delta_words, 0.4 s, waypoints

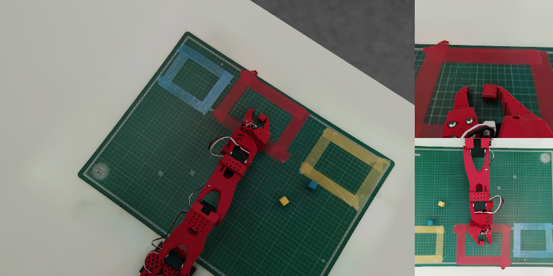R 121 745 196, 44 57 70, 84 0 -54, 33. Camera 764, 0 98 19, 100 0 0

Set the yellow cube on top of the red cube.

R left 7 up 32 near 31 cw 1 open 1
